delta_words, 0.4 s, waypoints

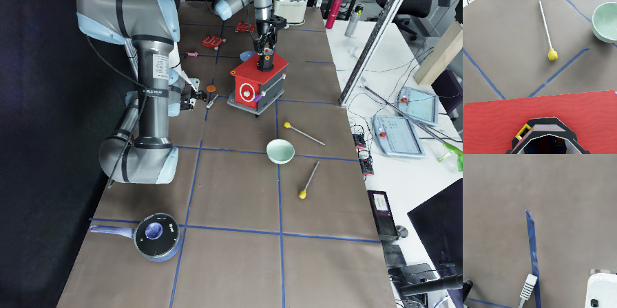R -175 938 1000, 28 85 44, -96 24 14, 87. L 179 713 1079, 18 97 -18, -72 1 -70, 66. Camera 1024, 1 82 57, 100 -1 0

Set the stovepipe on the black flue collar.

R right 0 L down 1 away 1 cw 29 close 40
